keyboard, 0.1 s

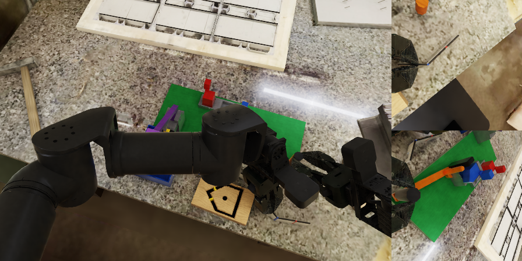R 255 702 255, -37 67 64, 87 -1 50, 22. L 185 756 146, 25 90 -35, -81 0 -58, 4. Camera 796, 0 90 43, 100 0 0

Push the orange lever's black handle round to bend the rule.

R> x22 L> r1 x4
